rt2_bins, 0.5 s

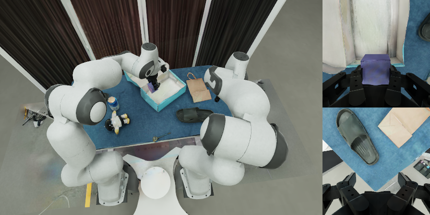R 393 -426 240, 0 0 -100, 80 -60 0, 85. L 520 -23 203, -1 -1 -100, -82 -57 1, 43. Camera -137 -40 1133, 47 -3 -88, -7 -100 -1

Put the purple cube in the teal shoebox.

0 128 128 128 128 128 128 0 129 120 70 128 127 132 247
